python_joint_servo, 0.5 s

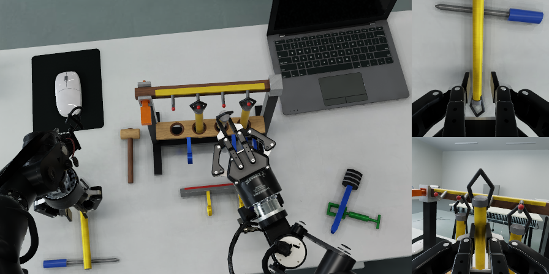R joints 16 3 38 73 12 19 33, 463 -16 238, 92 36 13, 35 -93 9, 16. L joints -76 17 39 -45 22 -53 17, 354 302 57, -17 -1 -98, -9 100 0, 31. Camera 93 54 1212, 33 -3 -94, -9 -100 0
right.servo_j([0.273, 0.048, 0.663, 1.282, 0.213, 0.330, 0.570])
right.gripper.move(0.016)
left.servo_j([-1.329, 0.302, 0.687, -0.791, 0.382, -0.927, 0.298])
left.gripper.move(0.031)

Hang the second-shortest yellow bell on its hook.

right.servo_j([0.281, 0.059, 0.664, 1.202, 0.227, 0.390, 0.541])
right.gripper.move(0.000)
left.servo_j([-1.312, 0.281, 0.688, -0.769, 0.398, -0.925, 0.285])
left.gripper.move(0.034)
